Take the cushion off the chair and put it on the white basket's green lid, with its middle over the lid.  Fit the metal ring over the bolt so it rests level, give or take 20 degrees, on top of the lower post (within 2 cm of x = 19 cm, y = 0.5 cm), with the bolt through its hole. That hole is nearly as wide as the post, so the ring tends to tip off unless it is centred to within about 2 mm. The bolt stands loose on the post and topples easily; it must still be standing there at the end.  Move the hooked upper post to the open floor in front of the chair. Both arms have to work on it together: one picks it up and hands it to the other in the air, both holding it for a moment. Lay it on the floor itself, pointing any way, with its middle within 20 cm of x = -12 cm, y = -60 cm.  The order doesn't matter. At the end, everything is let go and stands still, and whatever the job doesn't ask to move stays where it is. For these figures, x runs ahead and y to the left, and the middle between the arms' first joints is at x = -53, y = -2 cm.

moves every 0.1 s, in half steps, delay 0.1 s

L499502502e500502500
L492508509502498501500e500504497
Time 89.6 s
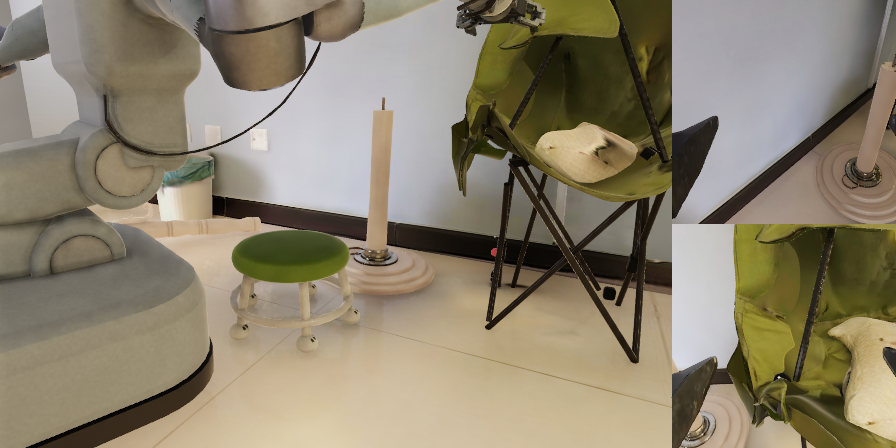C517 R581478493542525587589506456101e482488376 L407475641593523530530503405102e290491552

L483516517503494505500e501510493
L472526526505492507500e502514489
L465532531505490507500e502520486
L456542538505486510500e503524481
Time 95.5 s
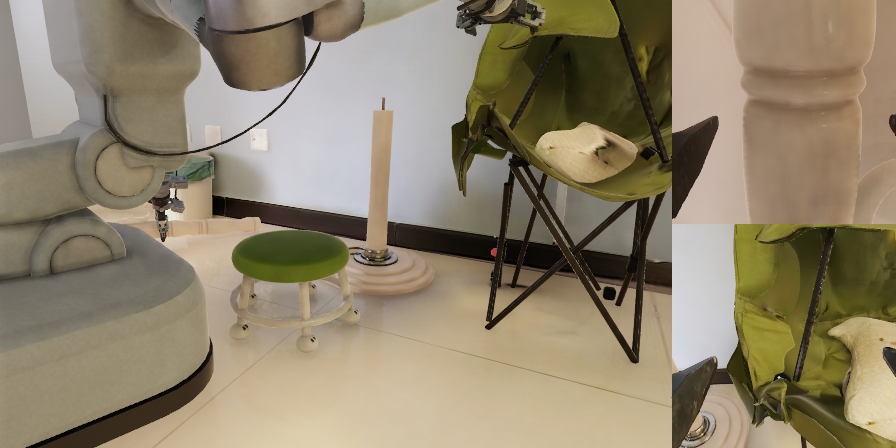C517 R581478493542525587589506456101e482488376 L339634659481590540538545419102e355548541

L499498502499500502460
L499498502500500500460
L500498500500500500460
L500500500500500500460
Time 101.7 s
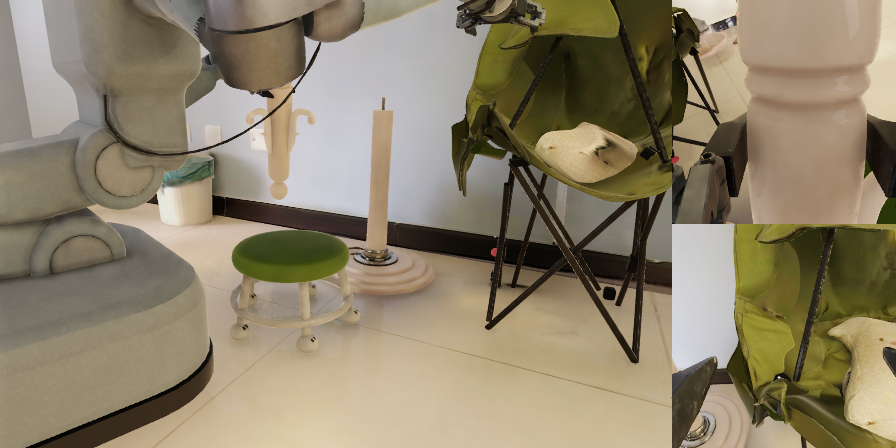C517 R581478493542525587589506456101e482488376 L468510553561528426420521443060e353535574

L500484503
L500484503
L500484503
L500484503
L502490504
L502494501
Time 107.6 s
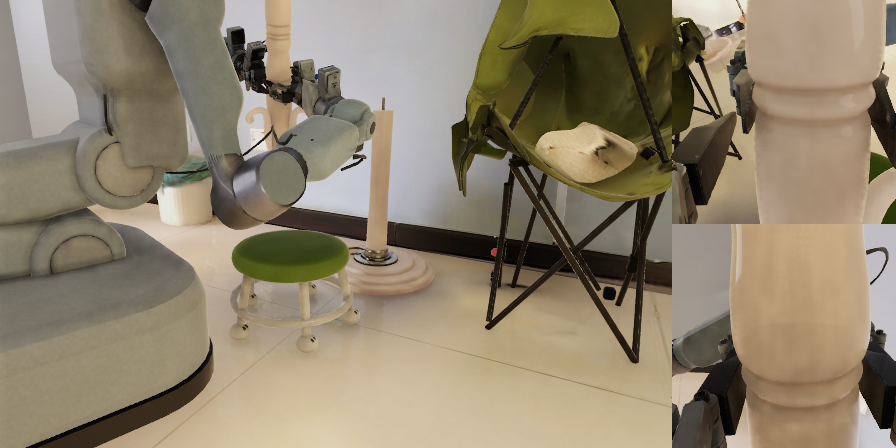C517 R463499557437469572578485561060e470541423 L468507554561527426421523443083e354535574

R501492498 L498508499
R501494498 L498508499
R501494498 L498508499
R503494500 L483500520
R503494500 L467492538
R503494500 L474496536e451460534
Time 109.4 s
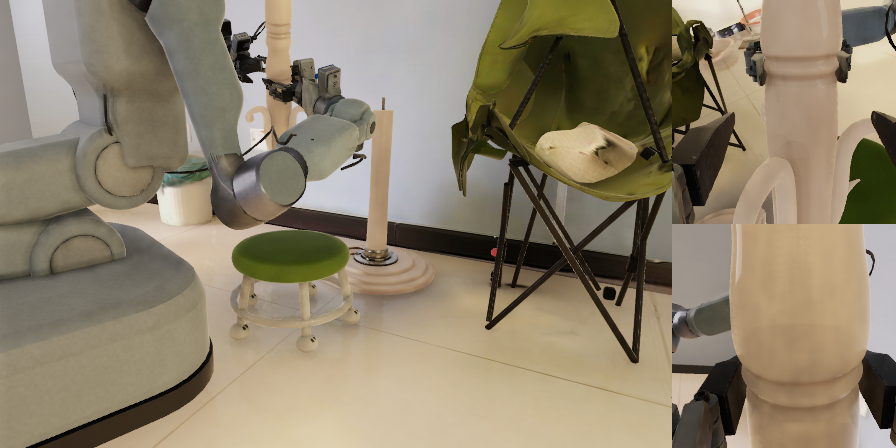C517 R463498556437469572578485561060e470541423 L457501566561527426421524443084e333514588

L498510506e482474511
L499514507
L500512503
L500510506
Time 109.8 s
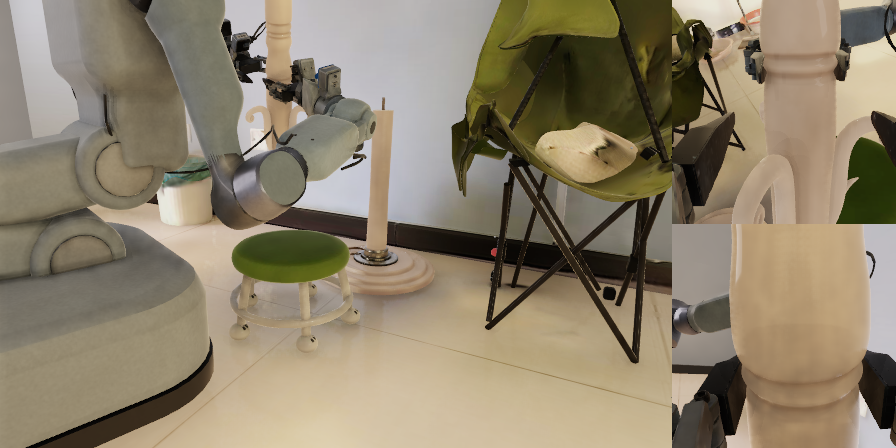C517 R463498556438469572578484561060e470541423 L456501566561527425421523443084e331511589

L499510504
L499510504
L499510504
L499510504
L499510504
L499510504
L499510504
L500508503
L500504500
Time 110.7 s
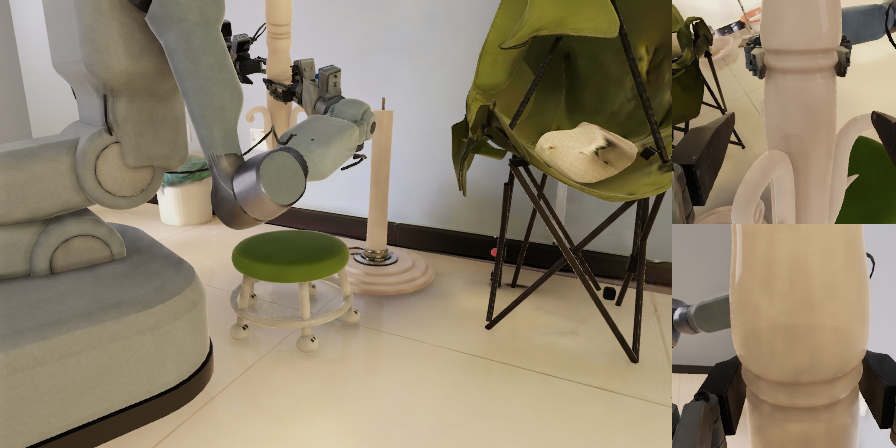C517 R463498556438469572578484561060e470541423 L456502567561527426421523443084e331511589

hold
hold
R503502500498502499490e498500499
R511512502497506495490e495500496
R522528506495510490490e491502495
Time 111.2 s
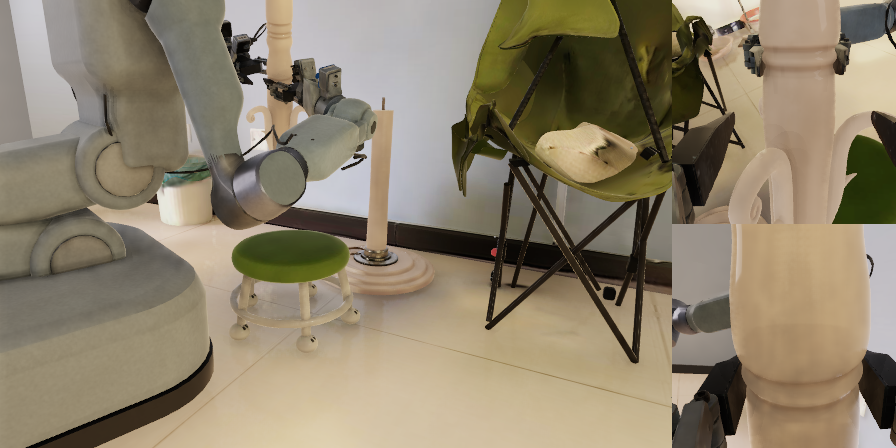C517 R464499556438469572578484560060e470541423 L456502567561527426421523443084e331511589

R534542506492514485490e487504494
R551556505492520479490e482504490
R568568504489526477490e478504486
R584580499486530474490e474504485
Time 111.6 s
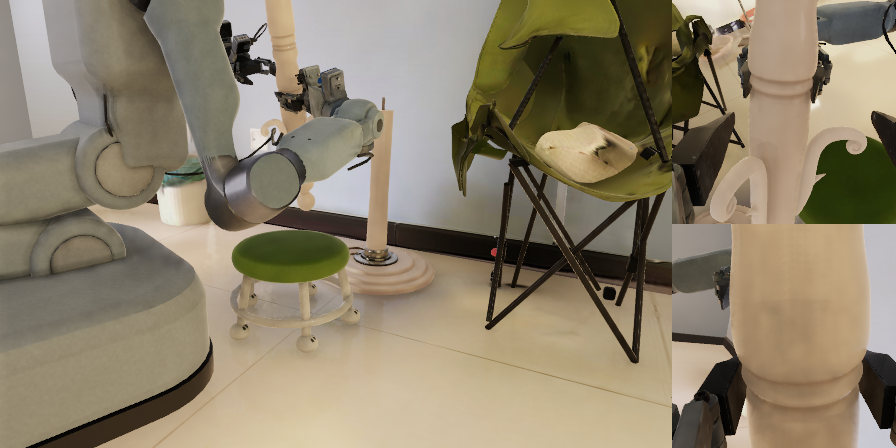C517 R472508557443481580582477552060e467541421 L456502567561527426421523443084e331511589

R599590491483532471490e471506485
R613598480478534470490e468504485
R624606465474536469490e466504484
R634612447471538466490e465502480
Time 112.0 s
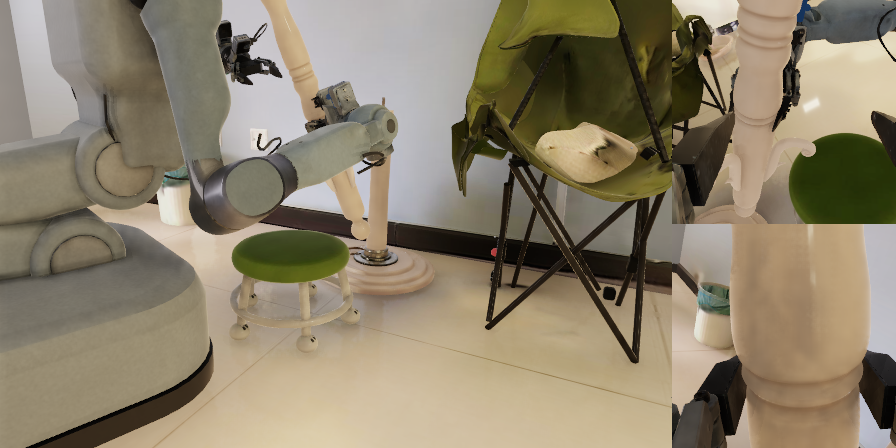C517 R492526555462504592586464537060e461542419 L456502567561527426421523443084e331511589

R641616427468540467490e463502478
R647616405465540470490e462500480
R648614383463540470490e462500480
R645612359457538470490e462498480
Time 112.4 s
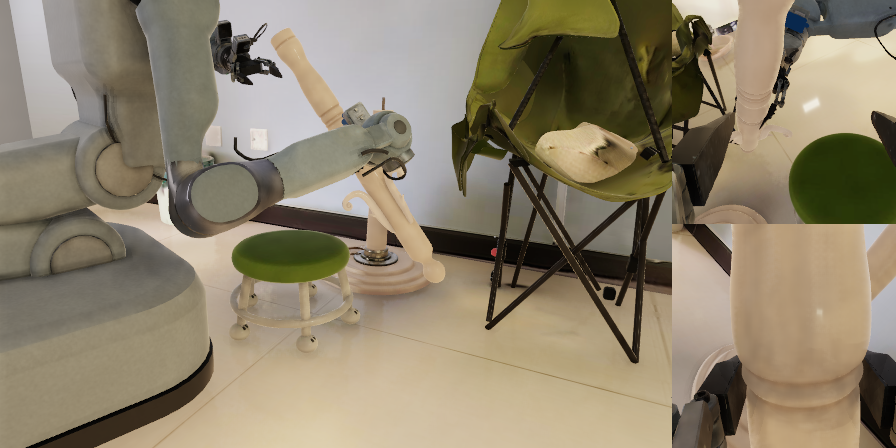C517 R520550539492533594584451524060e454543415 L456502567561527426421523443084e331511589

R636606340456538472490e463498478
R627598322456538475490e463496478
R612588308453536478490e465494480
R599574299453534480490e468494482
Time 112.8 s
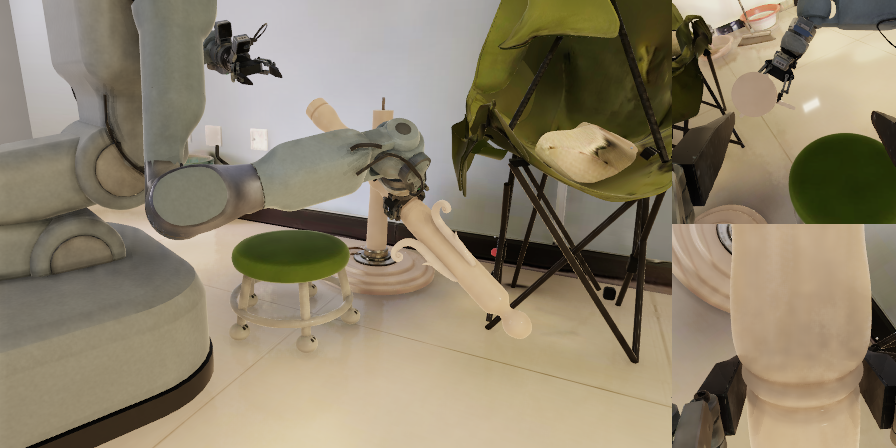C517 R546572506523559577579442521060e446542411 L456502567561527426421523443084e331511589

R582558298455530482490e469494481
R565548299457528486490e470492482
R550536310460526488490e475492483
R538526326464522490490e476492485
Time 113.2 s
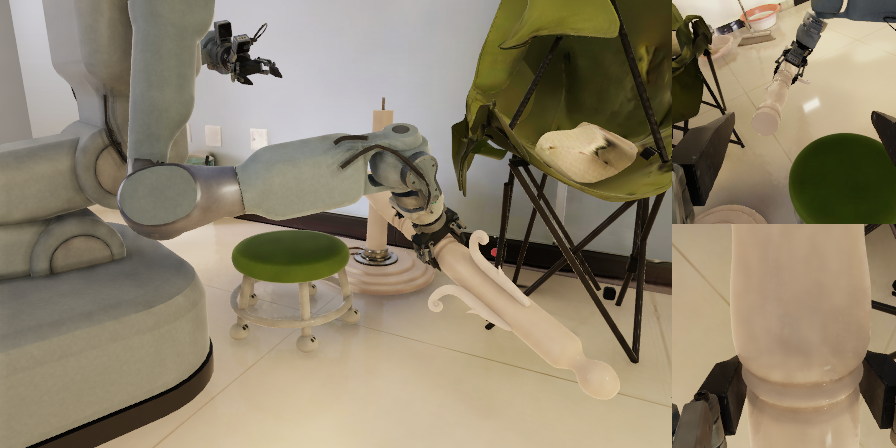C517 R560584467543576549577441523060e440542409 L456502567561527426421523443084e331511589

R527516348468518491490e481492486
R519508373473516492490e485494487
R514500406478512494490e489494491
R510496443487506497490e498496493
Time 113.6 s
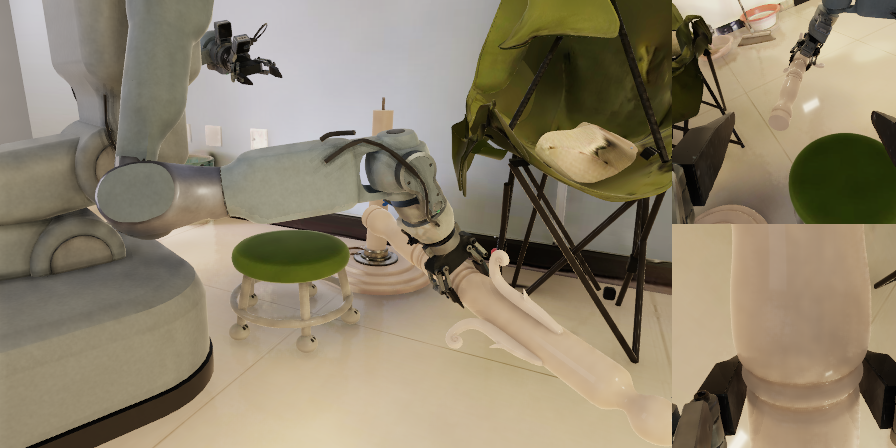C517 R563588440551581528578443526060e436541407 L456502567561527426421523443084e331511589

R509492471493502496490e502498494
R507494483
R508494485
R511492488
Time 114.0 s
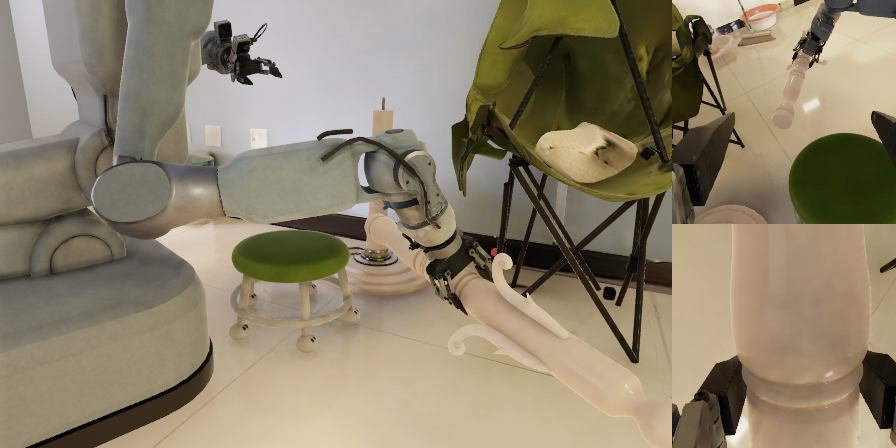C517 R564588436552582525578443526060e435540407 L456502567561527426421523443084e331511589

R511492488
R508494491
R507494492
R507494492
R507494492
R508522491
R508550491
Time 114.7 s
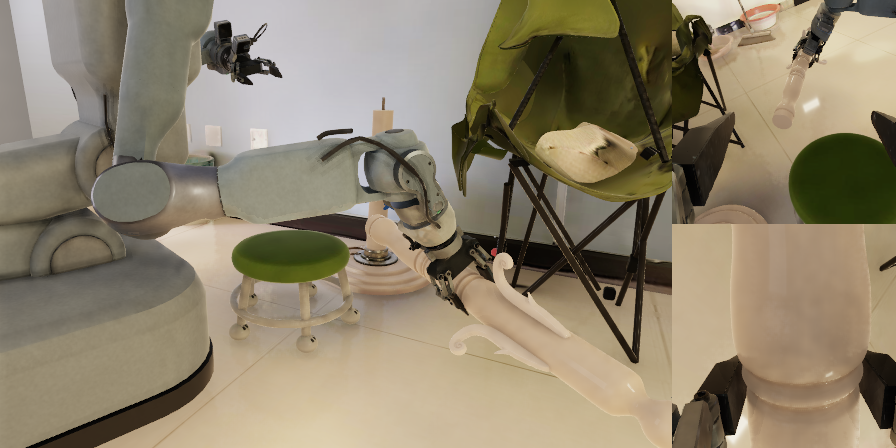C517 R564589436553581524577442527060e435541407 L456502567561527426421523443084e331511589

R500574494
R497580497499500502490
R503576497497502500490
R503550497e505494488
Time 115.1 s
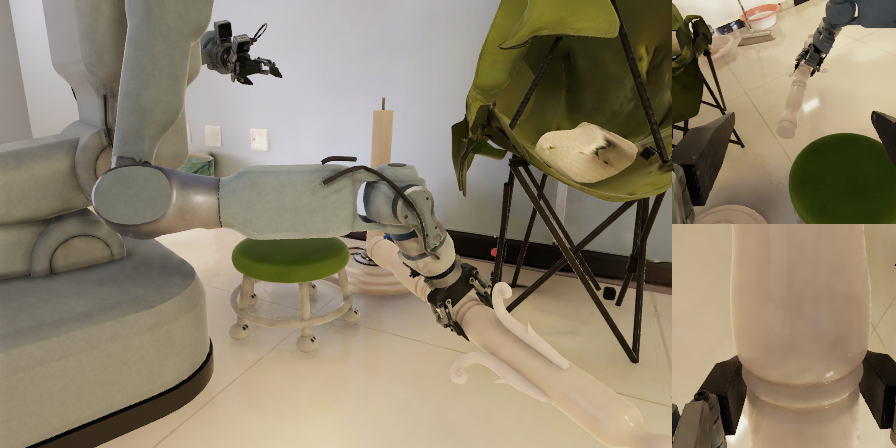C517 R565602435553581523577442527060e434541408 L456502567561527426421523443084e331511589

R501550498e508492485
R505558494
R499578492494500500490
R498554496
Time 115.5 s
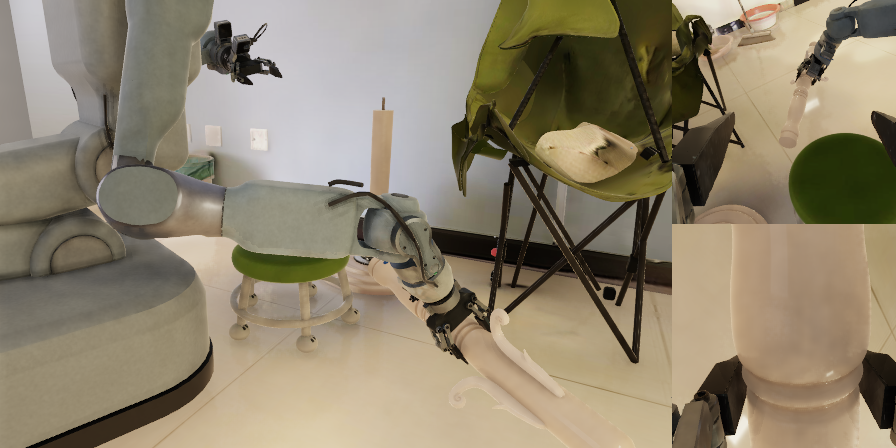C517 R565613434554581522577442527060e435541407 L456502567561527426421523443084e331511589

R501550498
R508550497
R503556497
R501548496e515498495
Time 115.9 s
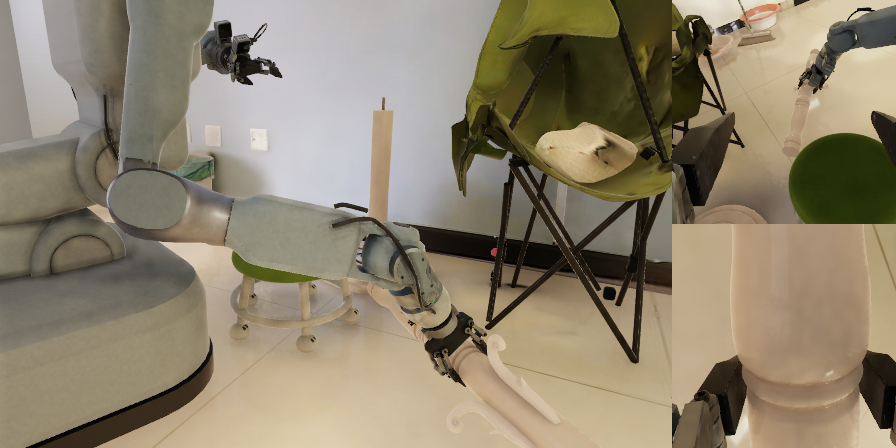C517 R565624434554582521577442527060e437542409 L456502567561527426421523443084e331511589

R503526497e512494489
R504520495
R505518494
R504522495
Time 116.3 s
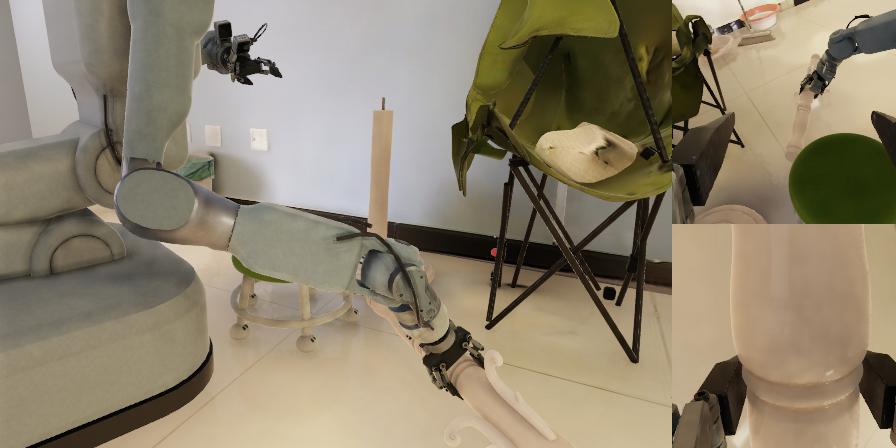C517 R565630435553582522577442527060e439542409 L456502567561527426421523443084e331511589

R505516497
R505512497
R505512497
R505514497
